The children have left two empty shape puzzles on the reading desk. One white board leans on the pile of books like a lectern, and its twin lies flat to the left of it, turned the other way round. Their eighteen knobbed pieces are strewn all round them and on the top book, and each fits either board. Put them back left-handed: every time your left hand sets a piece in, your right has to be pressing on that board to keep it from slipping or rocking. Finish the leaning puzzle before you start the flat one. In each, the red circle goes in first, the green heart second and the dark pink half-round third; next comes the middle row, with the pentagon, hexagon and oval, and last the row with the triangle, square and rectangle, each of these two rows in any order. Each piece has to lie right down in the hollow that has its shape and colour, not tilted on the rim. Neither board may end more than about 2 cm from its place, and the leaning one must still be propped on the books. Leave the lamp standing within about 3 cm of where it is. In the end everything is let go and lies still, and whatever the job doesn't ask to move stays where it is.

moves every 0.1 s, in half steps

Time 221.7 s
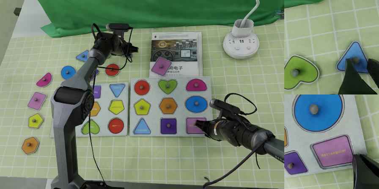C565 R531706306485595526591524466005 L453705396508589544598500482031

R508516488493504497500 L497484517508498500500
R508516488493504497500 L497482515508498500500
R508516488493504497500 L497482513506500501500
R508516488493504497500 L497482513506500501500
R508516488493502497500 L498484511506500501500
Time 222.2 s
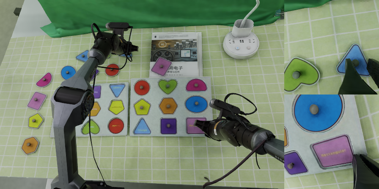C565 R531706306485595526591524466005 L453704397508588546598500482031

R508516488493502497500 L498490509
R508516488493504497500 L497492505
R508516488493504497500 L498494502
R508516488493504497500
R508516488493504497500
R508516488493502497500
R508516488493502497500
R508516488493504497500 L499514496498500500495
R508516488493504497500 L496532493496500501495
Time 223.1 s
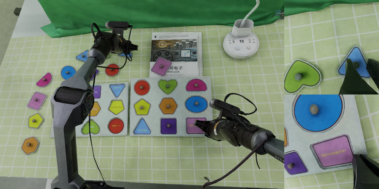C565 R531706306485595526591524466005 L453703398508588548598501482029

R508516488493504497500 L498536490496500501493
R508516488493502497500 L498540490496500501493
R508516488493502497500 L498532492496500501493
R508516488493504497500 L498526492496500501493
R508516488493504497500 L498524492494500501493
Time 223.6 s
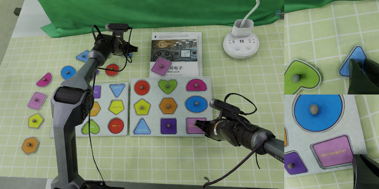C565 R531706306485595526591524466005 L453705398508587548598500482017

R508516488493504497500 L498522492494500501493
R508516488493504497500 L500522492494502501494
R508516488493502497500 L500522492494502501495
R508516488493502497500 L500520492496502501495
R508516488493504497500 L498518492496500503495
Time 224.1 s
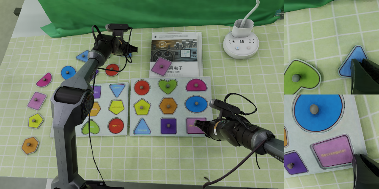C565 R531706306485595526591524466005 L453706398508587548598500482012

R508516488493504497500 L499502496498500500495
R508516488493504497500 L502488500498500500506
R508516488493502497500 L507462493499512504500
R508516488493502497500 L509438484500524508500
R508516488493504497500 L520406449506552517500
